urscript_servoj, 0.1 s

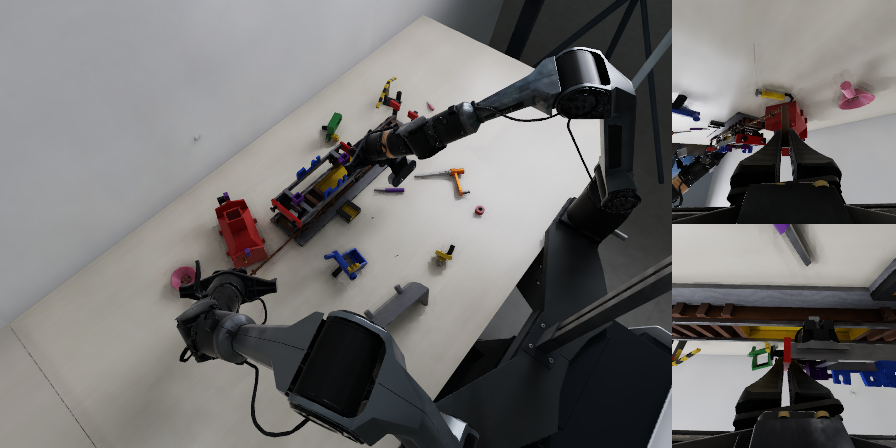R joints 33 123 -75 -71 24 -85, 483 -102 73, 71 -2 -71, 3 100 0, 6. L joints 17 118 -69 -64 43 -71, 452 290 88, 48 -51 -72, 72 69 0, 9. Camera 103 413 797, 34 -40 -85, -76 -65 0
servoj([0.5729, 2.1497, -1.3173, -1.2478, 0.4236, -1.4834]) # right
rq_move(240) # right
servoj([0.2970, 2.0618, -1.2028, -1.1136, 0.7589, -1.2349]) # left
rq_move(231) # left

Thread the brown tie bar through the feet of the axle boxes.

rq_move(255) # right
servoj([0.2689, 2.0566, -1.1853, -1.1395, 0.7398, -1.2390]) # left
rq_move(255) # left
